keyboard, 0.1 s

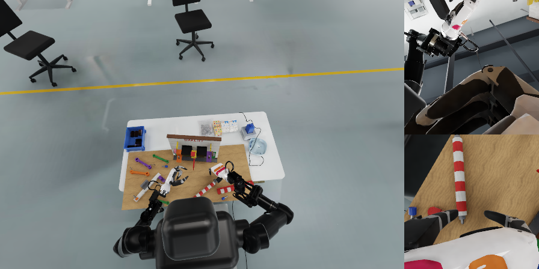R 65 1159 332, -36 92 -17, -55 -6 83, 34, tips -25 117 190, -27 170 196, -32 130 140, -50 131 137, -69 135 136. L -86 1017 315, 94 -33 6, -17 -29 94, 33, tips 25 120 190, 26 173 195, 33 132 138, 50 134 137, 68 137 134. Camera 1314, 0 87 49, 100 0 0

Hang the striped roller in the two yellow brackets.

R> a6 f16 s7 k1 q3 l3 z7 L> z6
